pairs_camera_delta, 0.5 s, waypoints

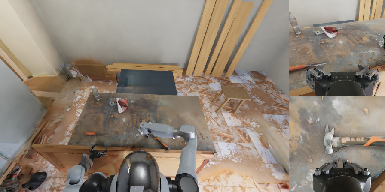R 26 427 1272, 10 55 83, 69 56 -46, 14. L -359 425 1046, 22 -23 95, 95 25 -16, 102. Camera 1251, 2 -66 -75

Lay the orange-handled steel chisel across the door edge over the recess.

R: position x=+11 y=-28 z=-37 rotation rx=+0.4 ry=-1.1 rz=-2.2 grip=+1
